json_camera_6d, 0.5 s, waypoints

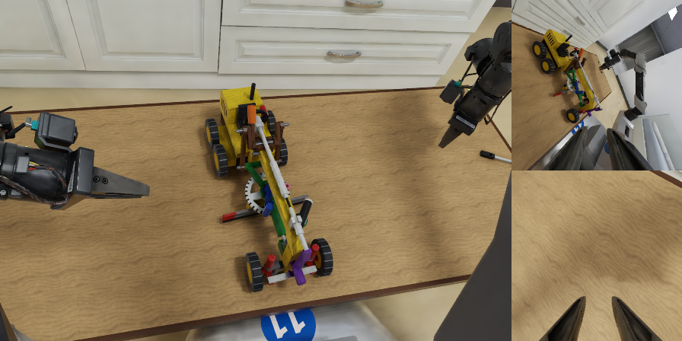R 414 -69 897, -28 63 72, 55 -52 66, 32. L -144 25 491, 81 18 56, 59 -20 -78, 25. Camera 992, 12 -57 -81
{"right": {"position": [0.414, -0.069, 0.897], "rotation": [-0.790, -0.578, 0.203, 0.547, -0.516, 0.659], "gripper": 0.032}, "left": {"position": [-0.144, 0.025, 0.491], "rotation": [0.027, -0.962, 0.270, 0.590, -0.203, -0.782], "gripper": 0.025}}

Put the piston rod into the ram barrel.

{"right": {"position": [0.537, -0.065, 0.913], "rotation": [-0.953, -0.297, 0.058, 0.274, -0.765, 0.583], "gripper": 0.033}, "left": {"position": [-0.144, 0.025, 0.491], "rotation": [0.027, -0.962, 0.271, 0.590, -0.204, -0.781], "gripper": 0.026}}
